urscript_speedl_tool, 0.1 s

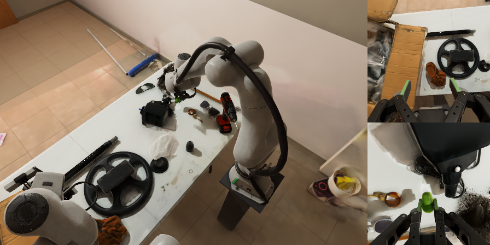R -32 1056 979, -10 99 8, -77 -13 63, 29. L -398 729 222, -36 89 29, 66 2 75, 90. Camera 1125, 0 80 60, 100 0 0

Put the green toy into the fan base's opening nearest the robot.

speedl(in_tool([0.074, -0.049, -0.120, 0.00, 0.00, 0.00]), a=5) # right
rq_move(255) # right
speedl(in_tool([0.000, 0.000, 0.000, 0.00, 0.00, 0.00]), a=5) # left
rq_move(1) # left
